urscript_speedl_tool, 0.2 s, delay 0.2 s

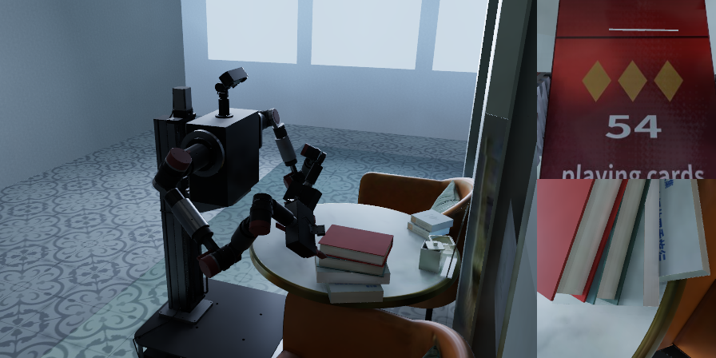R 157 690 1324, 59 67 45, 1 55 -83, 70. L 84 847 1825, -47 77 -44, -68 0 73, 54. Base. Head 0 52. Camera 909, 0 34 94, 100 0 0

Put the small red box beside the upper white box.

speedl(in_tool([0.000, 0.000, 0.000, 0.00, 0.00, 0.00]), a=5) # right
rq_move(0) # right
speedl(in_tool([-0.100, -0.231, -0.078, 0.60, 0.00, -0.76]), a=5) # left
rq_move(100) # left
set_base([0.000, 0.000, 0.00])
set_head([0.00, 0.00])
